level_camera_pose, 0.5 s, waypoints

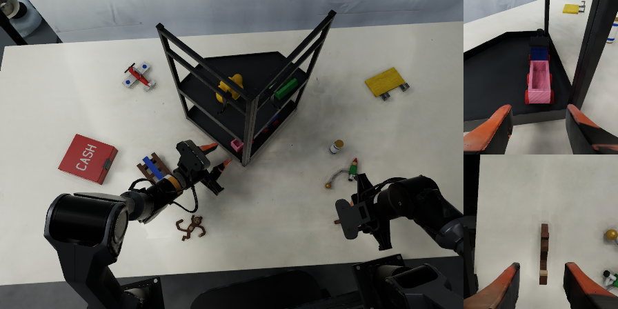R 292 782 105, -7 100 -3, -21 2 98, 43. L -36 810 267, 70 39 60, 65 0 -76, 49. Camera 874, -1 95 31, 100 1 0
R573696276493600497479502598043 L491703317570539560565500424049

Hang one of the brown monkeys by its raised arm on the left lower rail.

R572707276492600498480501598043
